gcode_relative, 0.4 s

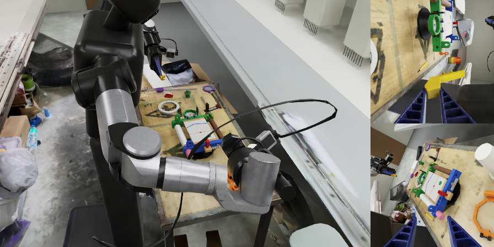R 331 -287 262, 9 92 -38, 51 -37 -78, 39. L 153 320 174, 26 -88 -39, 6 -38 92, 19. Camera 113 -981 905, 9 78 -62, 99 -12 0

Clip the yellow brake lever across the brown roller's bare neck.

T1 G91 G1 X0.0 Y0.0 Z0.0 A0.0 B0.0 C0.0 S40.1
T2 G91 G1 X47.9 Y-48.5 Z18.3 A7.4 B-8.5 C-23.4 S0.0
